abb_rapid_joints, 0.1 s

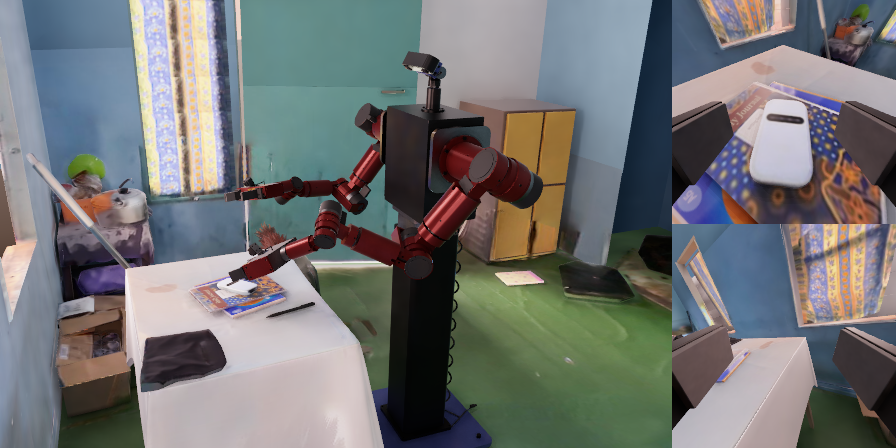R joints 122 -78 62 75 -115 7 -26, 574 -253 153, 88 47 6, 47 -85 -25, 78. L joints -120 -108 101 -84 -21 62 32, 639 168 81, 62 -63 -47, -71 -70 -1, 78. Camera 901 1617 740, -32 -88 -34, -94 34 0
T_ROB_R: MoveAbsJ [122.0,-78.0,61.5,74.8,-114.8,6.9,-26.1], vmax, fine, tool0;
T_ROB_R: g_MoveTo 77.8;
T_ROB_L: MoveAbsJ [-119.9,-107.8,101.4,-83.6,-20.6,62.0,31.8], vmax, fine, tool0;
T_ROB_L: g_MoveTo 78.0;

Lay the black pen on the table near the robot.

T_ROB_R: g_MoveTo 78.0;
T_ROB_L: MoveAbsJ [-119.5,-108.0,101.5,-84.4,-19.7,62.6,30.8], vmax, fine, tool0;
